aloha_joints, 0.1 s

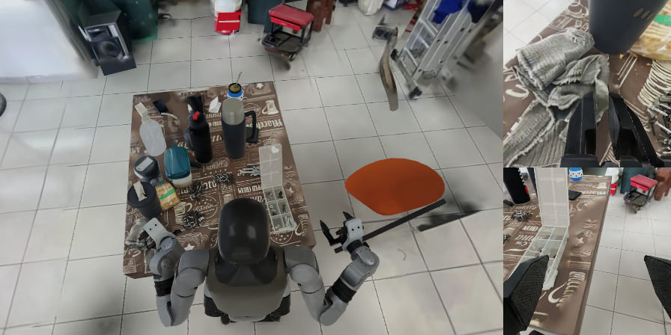R joints 23 -18 -69 -36 30 43 72, 161 -287 164, 90 33 -28, 33 -94 -4, 82. L joints 22 20 41 -53 -91 60 66, 164 303 70, 56 47 -68, 67 -74 5, 10. Camera -174 6 1079, 51 -3 -86, -3 -100 2
[0.390, 0.344, 0.720, -0.928, -1.582, 1.041, 1.147, 0.12, 0.405, -0.321, -1.201, -0.634, 0.523, 0.743, 1.265, 1.00]

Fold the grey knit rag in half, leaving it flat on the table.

[0.600, 0.353, 1.069, -0.827, -1.776, 1.006, 0.737, 0.00, 0.405, -0.321, -1.201, -0.634, 0.523, 0.743, 1.265, 1.00]
